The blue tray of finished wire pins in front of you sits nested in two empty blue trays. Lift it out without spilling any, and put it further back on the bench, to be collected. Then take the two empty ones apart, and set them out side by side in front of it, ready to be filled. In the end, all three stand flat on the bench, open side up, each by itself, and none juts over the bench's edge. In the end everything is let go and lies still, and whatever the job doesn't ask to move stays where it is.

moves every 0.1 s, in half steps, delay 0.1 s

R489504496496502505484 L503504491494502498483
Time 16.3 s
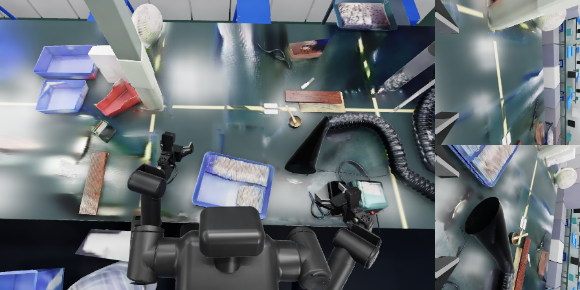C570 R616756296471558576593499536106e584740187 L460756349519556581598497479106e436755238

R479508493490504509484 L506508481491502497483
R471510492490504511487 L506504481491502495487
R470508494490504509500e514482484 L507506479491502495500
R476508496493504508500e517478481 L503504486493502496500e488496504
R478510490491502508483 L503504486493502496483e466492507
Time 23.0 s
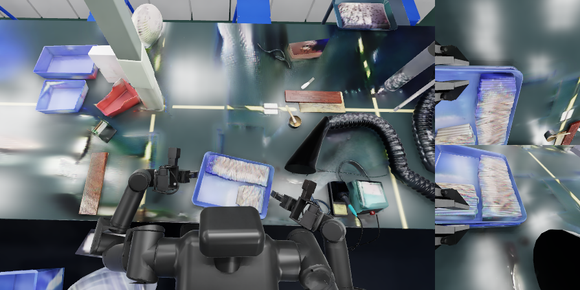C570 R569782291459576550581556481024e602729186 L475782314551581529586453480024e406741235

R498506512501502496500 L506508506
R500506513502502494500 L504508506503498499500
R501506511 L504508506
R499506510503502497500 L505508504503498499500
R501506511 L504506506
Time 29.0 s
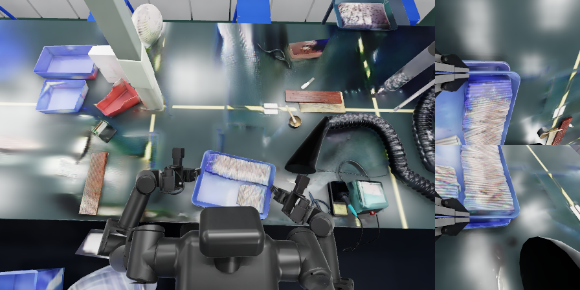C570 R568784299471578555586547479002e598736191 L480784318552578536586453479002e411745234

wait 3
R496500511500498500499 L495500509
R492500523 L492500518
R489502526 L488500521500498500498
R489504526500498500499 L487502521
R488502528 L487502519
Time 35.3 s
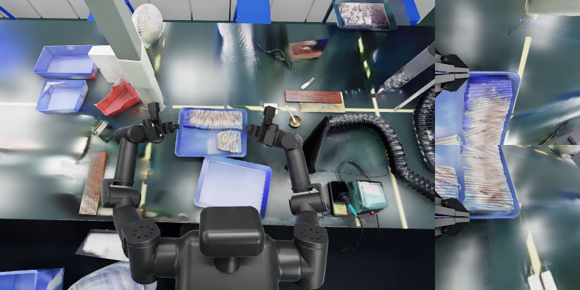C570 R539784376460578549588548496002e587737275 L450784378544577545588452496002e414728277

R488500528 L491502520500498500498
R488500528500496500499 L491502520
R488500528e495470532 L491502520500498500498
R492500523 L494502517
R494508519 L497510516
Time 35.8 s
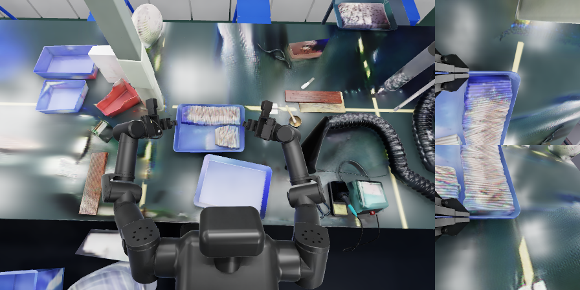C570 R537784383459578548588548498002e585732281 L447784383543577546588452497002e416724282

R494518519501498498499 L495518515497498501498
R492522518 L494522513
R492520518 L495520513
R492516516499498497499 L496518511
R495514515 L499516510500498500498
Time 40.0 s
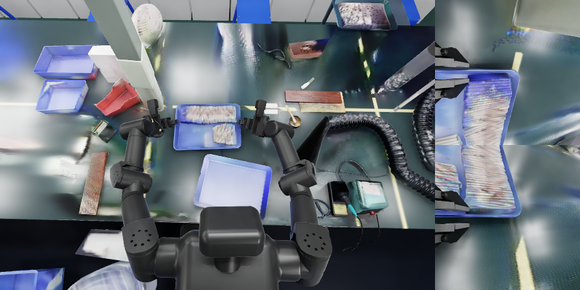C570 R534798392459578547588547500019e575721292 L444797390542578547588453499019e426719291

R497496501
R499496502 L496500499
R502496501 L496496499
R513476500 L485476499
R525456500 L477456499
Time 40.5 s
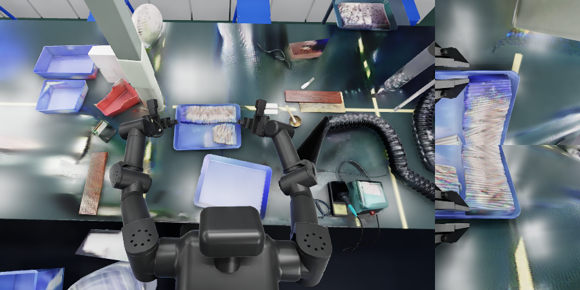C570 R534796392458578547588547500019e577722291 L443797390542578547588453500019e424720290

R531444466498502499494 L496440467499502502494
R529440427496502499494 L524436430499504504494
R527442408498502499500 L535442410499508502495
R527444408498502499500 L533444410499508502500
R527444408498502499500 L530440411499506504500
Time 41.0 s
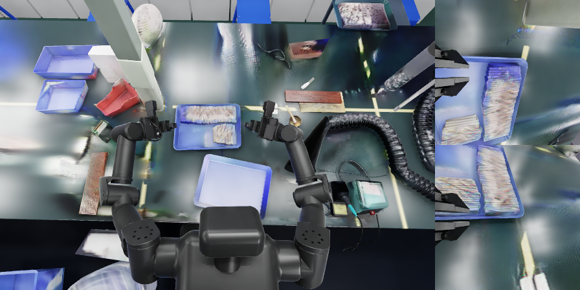C570 R541781378460580545589546497014e592730279 L446782376541580544589455498013e413726277

R529444408499502497500 L530440413499506504500
R529444408497502497500 L532440414499508504500
R528444410496502499500 L534442412497508503500e466506450
R530442411496504499500 L533442414497506503500e454490450
R530444411e543504436 L528448410497508508500
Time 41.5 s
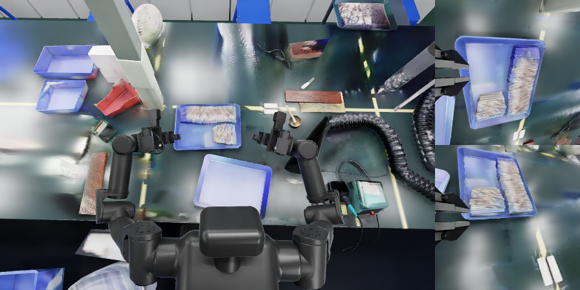C570 R548766354462582543589544494014e603737262 L455765354541582539590457494013e408733264

R528444410499502497500 L535448409498510506500
R529444408497502497500 L535446409498508506500
R520472435e560468453 L523474438499506504500
R513500462499502497500e552464465 L511500468e476482483
R511514468 L504508482497502501500e479480488
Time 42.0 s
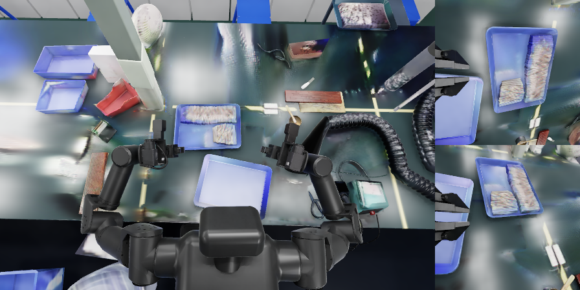C570 R554754335464583543590544491014e615734248 L462755335540584536591461490013e399730255

R507512468 L505508480
R510510472498502499500e529478472 L509508480499504502500
R510510472e532472473 L506508481
R505510479 L501504490
R505508479 L504506489499502502500e489488496
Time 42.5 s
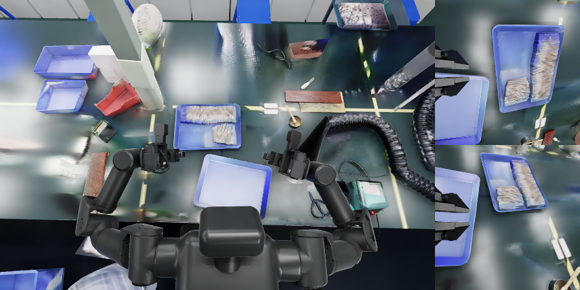C570 R556756328465584542590542489014e622729241 L463757330540585534592462489013e397728253

R508508477498500499500 L505508487e487486495
R510510472e519480475 L506510483499502504500
R508510471498502499500e520478473 L506510481
R510512472 L506510481497504501500
R508512471499500497500 L506510483
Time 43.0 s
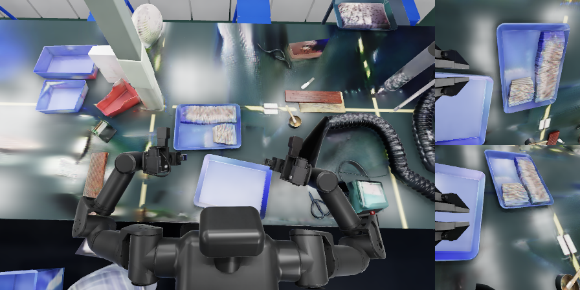C570 R558758322466584542590542488014e625726235 L464759327539586533592463488013e395727251

R506508481 L504506489
R505508480498500499500 L505508487499502502500
R506510475 L505508485
R508512471498502499500 L508510484
R510512472 L508510484499502502500
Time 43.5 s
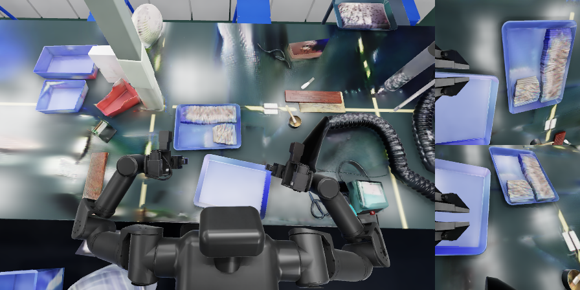C570 R560760317467585541590541488014e626725229 L466761323538587531592464487013e395727249

R507512473 L508510484e494494494
R508512471498500499500 L508510484499504502500e494494494
R505510479e505492480 L503508484
R505510480 L505510487
R508512475498502499500 L505512485499502502500
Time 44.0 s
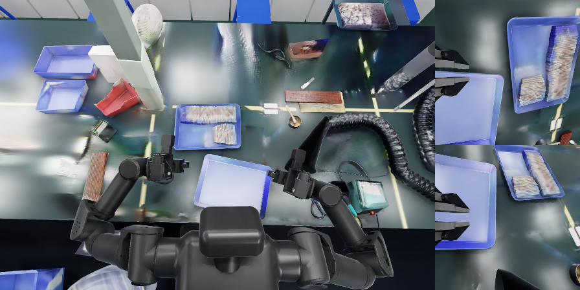C570 R561763311468586540591540487014e626724222 L467763320538588530593465485013e394727247

R508514471 L506512483
R507514473 L508512484497502501500
R505514472498502499500 L508510484
R507512473 L510510484500504500500
R506510477 L507510485
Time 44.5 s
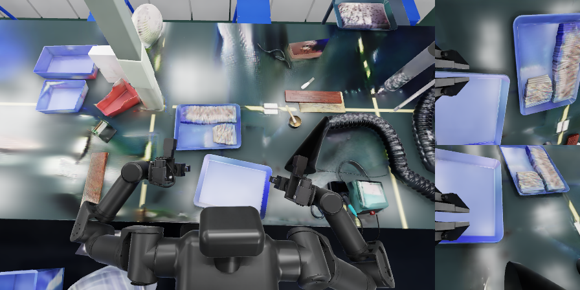C570 R563766305469586540591540485014e625723214 L468766316537588528593466484013e394728245

R505512479 L506510487
R506512475498500499500 L507510485499502502500
R507514473 L508512484
R506514475498502499500 L508514484
R507514473 L508514482497502501500
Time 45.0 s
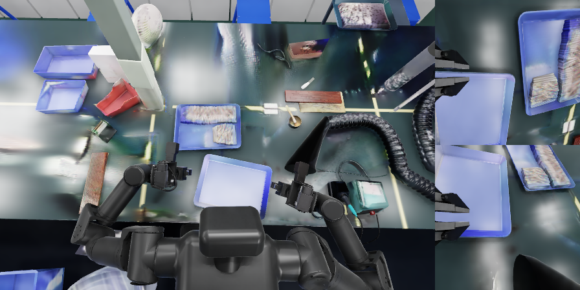C570 R565769299469587539591539484014e623723207 L469769313536589528593467483013e395729243

R506512475 L507510485
R506512477498502499500 L509510486
R503508486 L506506489
R502506488 L505506491500502500500
R505508487 L504506493
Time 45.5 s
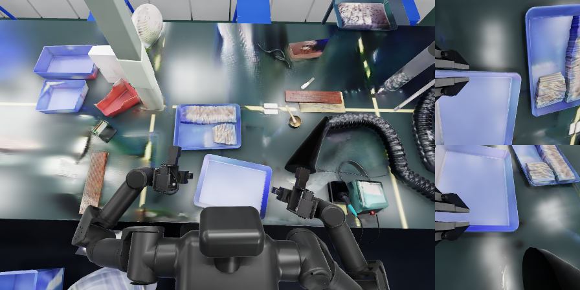C570 R567771294470587539591539483014e620723201 L471772310536590526593468483013e395730241

R504510482 L506508489500502500500
R503508484 L506508489
R503506486498500499500e501492490 L505506491498502499500
R504506489e503492492 L505506491
R503506491 L505506491
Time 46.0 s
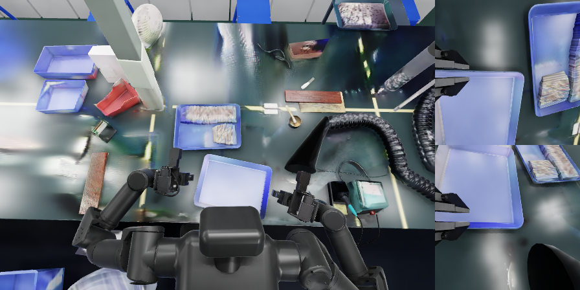C570 R568773291470588538591538483014e619722197 L471774308536590526593468482013e396730240

R501506490 L504506493499502502500
R501506490 L504504493
R501504492 L504504495
R503504492 L504504495
R501504492 L504502495
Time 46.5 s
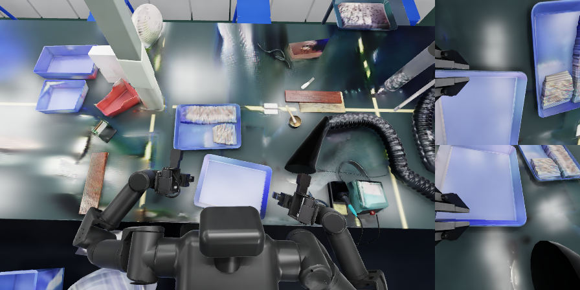C570 R568775289470588538591538483014e618722195 L472775307535590525593469481013e396731240

R501504492498502499500 L504502493
R500502494 L504502495
R500504494 L504502495
R501504492 L503502497
R503504492 L503502497500502500500
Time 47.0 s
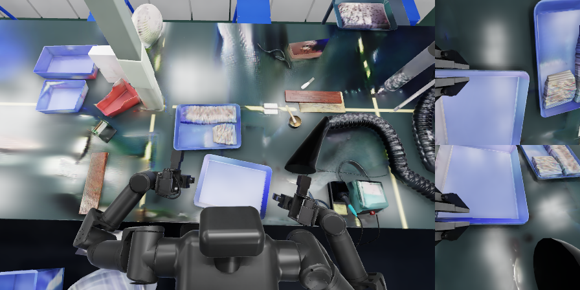C570 R569776287471588538591538482014e617721193 L472776306535590525593469481013e396731239

R503504492 L503502497
R503504492 L504504495
R500502494 L503504497
L503502497
hold
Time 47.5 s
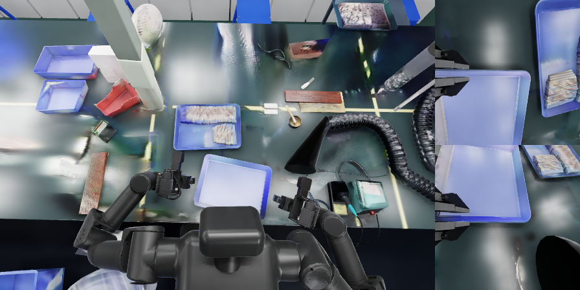C570 R569777286471588537591538482014e616721191 L473777305535590525593469481013e397732239

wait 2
R498510506 L506510502
R497520514 L509518510501502503500
R496524518500502500500 L511524512502500505500
R496524518 L510522514
R493524515 L511522512501500503500
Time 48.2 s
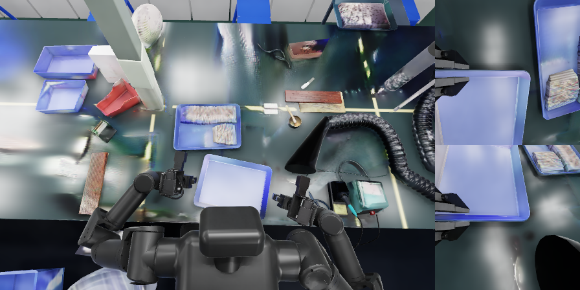C570 R569780288472588538591537481014e615723193 L474781307533591526594471480013e399734240

R493522515502502501500 L508520513502500505500
R495518513 L509518510
R496510507 L506510506
R497510508 L504510506
R497514509 L504512508501500503500
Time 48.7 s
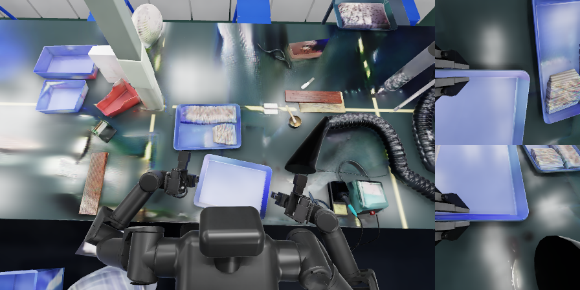C570 R568784291472588539591537481014e614726195 L476785309531591527594474479013e402737241

R497516509 L506514508
R497514508 L506512508
R497512508502502501500 L504512506501500503500
R497510508 L504510506
R496508505 L504510506
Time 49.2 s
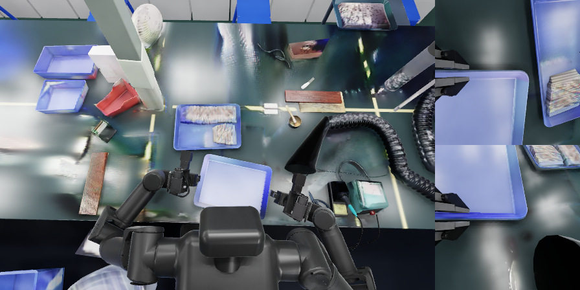C570 R568788293473587540591537481014e614728197 L477788311530591528595476479013e405739242

R496508505 L502508507
R496508505 L502508505501500503500
R498508506 L503506503
R498508506 L503506503
R498508506 L501506504
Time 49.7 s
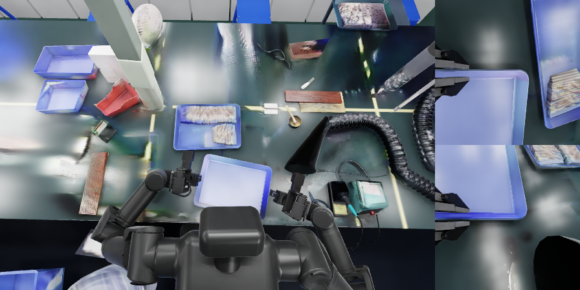C570 R568790294472587540591537480014e613729198 L478790312529592528595477479013e406740243

R496506505 L502506505
R496506505 L502506505501500503500
R499508504 L502506505
R499508504 L503506503
R499508504500502500500 L502508505
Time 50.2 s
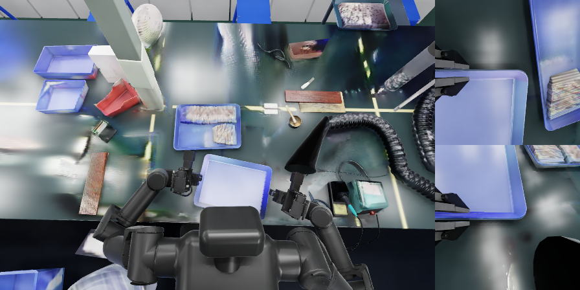C570 R568791295472587540591537480014e613730199 L479791313528592529595478479013e407741244

R496506505 L502508505
R497506503 L501506503
R499504502
hold
hold
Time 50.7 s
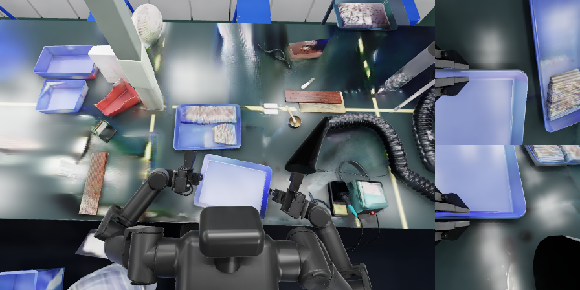C570 R568792296473587540591537480014e612731199 L479793313527592529595478479013e408741244

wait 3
R497504501 L500502500
R497506501502498501500 L501506503501500503500
R497506501 L501508503
R498508499 L502508501
R498506499 L500504500
R497504501 L502504501
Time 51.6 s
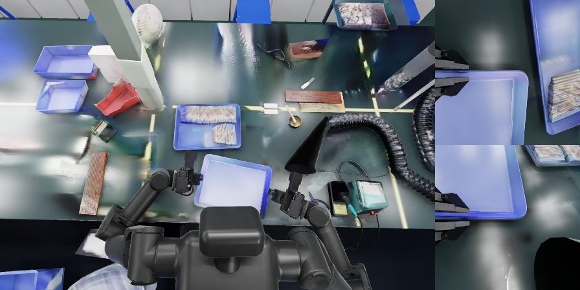C570 R567794296472587541591538481014e612731200 L480794314526592529595479479013e409742244

R497506501 L502506501
R496506501 L503508499
R498504499 L500504500
hold
R500500500501500498486 L500500500500500500487
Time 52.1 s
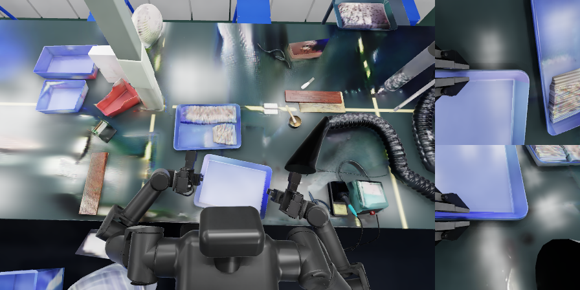C570 R566795297472587541591538481014e611732200 L480795314526592529595479479013e409742244

R500500500501500498486 L500500500500500500487
R500500500500500500494 L500500500500500500494
hold
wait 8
R501490498 L500488500
R501478498 L500476500
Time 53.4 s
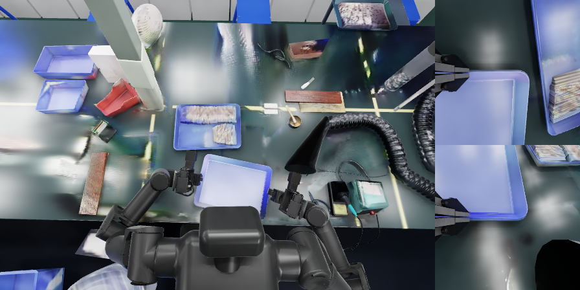C570 R566795297472587541591538481002e611732200 L480795314526592529595479479002e409742244

R502454501 L499454502
R501436503 L499436504
R501456504 L500456506
R501484504 L500484506
L499496502
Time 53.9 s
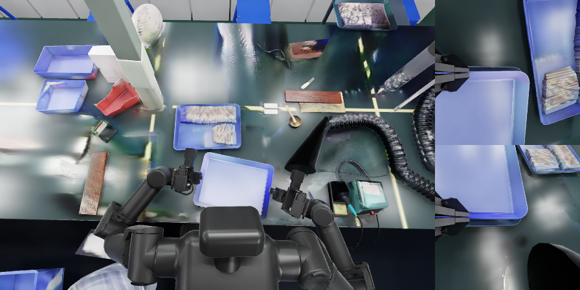C570 R566786296473587541591538481002e614730200 L480786313526592529595479479002e408740246

L499496502
L499496502
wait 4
R487500502 L487500502
R476500502 L474500502
R470500502 L468502500
R470500502 L468502500
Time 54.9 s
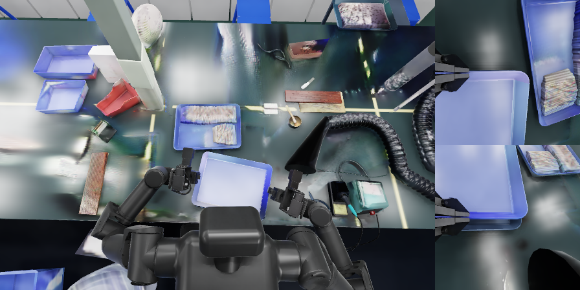C570 R564785297473587541591538481002e613731201 L477785314527592529595479478002e405739245

R470500502 L468502500500498500498
R470500502 L466502499
R468502502500498500499 L466502499
R470502502 L468502500
R470500502 L468502500
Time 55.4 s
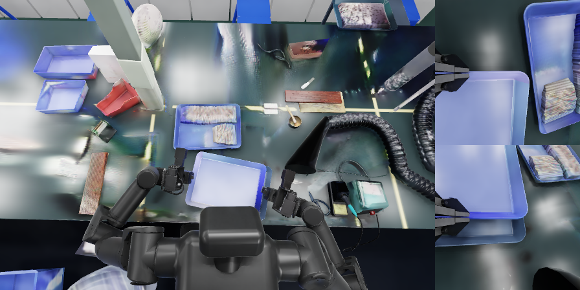C570 R556785297473587541591537481002e610735203 L470785314527592529595478479002e401735242

R470500502 L468502502
R469500504 L468502502
R469500504 L466502499
R467500504 L466504499499498502498
R468500502 L466504499
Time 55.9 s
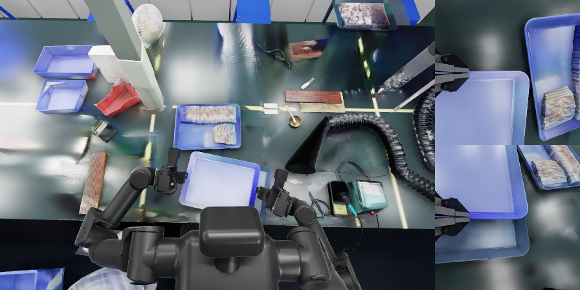C570 R549785298473587541591537481002e606739205 L463785314527592529595478479002e396731240

R468498502500498500499 L466504499
R470498502 L468504500
R469500504 L466504499
R467500504 L466504499
R468500502 L466504499499498502498
